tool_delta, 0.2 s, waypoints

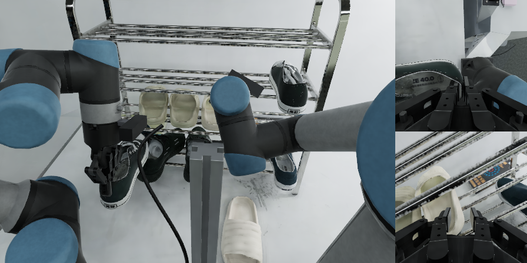R 102 399 673, 14 61 78, 84 35 -42, 30. L -197 423 403, -5 97 -25, -11 -26 -96, 6. Camera 693, 0 57 82, 100 0 0

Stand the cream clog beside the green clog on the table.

R502491504501505472501 L500500500500500500494
